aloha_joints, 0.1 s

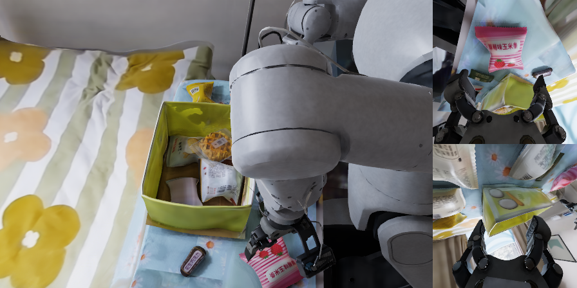R joints -112 -51 92 -133 146 0 -65, 262 -168 138, 30 53 -79, -43 81 39, 93. L joints -32 -71 71 -129 153 -24 14, 219 199 103, 0 0 -100, 79 61 0, 120. Camera 280 610 923, 10 -63 -77, -99 -15 0
[-0.559, -1.233, 1.239, -2.257, 2.672, -0.424, 0.237, 1.00, -1.960, -0.887, 1.611, -2.320, 2.541, 0.008, -1.137, 0.77]

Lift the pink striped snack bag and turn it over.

[-0.559, -1.233, 1.239, -2.257, 2.672, -0.424, 0.237, 1.00, -1.947, -0.854, 1.582, -2.384, 2.397, 0.009, -1.099, 0.73]
